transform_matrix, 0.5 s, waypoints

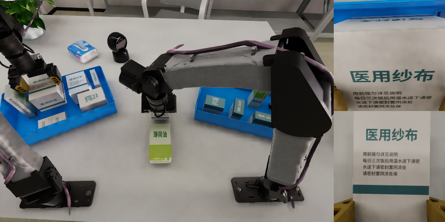R 265 13 73, 39 -2 -92, 0 -100 2, 61. L 343 436 110, -5 -2 -100, 41 -91 0, 84. Camera -82 -1 540, 58 -2 -82, -2 -100 1
right matrix: 0.919 -0.003 0.394 0.265 0.006 -1.000 -0.021 0.013 0.394 0.022 -0.919 0.073; gripper: 0.061
left matrix: 0.910 0.412 -0.049 0.343 0.412 -0.911 -0.022 0.436 -0.053 0.000 -0.999 0.110; gripper: 0.084

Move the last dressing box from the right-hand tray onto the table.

right matrix: 0.912 0.031 0.409 0.262 0.042 -0.999 -0.017 0.013 0.408 0.032 -0.912 0.061; gripper: 0.020
left matrix: 0.912 0.410 -0.022 0.344 0.410 -0.912 -0.014 0.436 -0.026 0.004 -1.000 0.066; gripper: 0.044
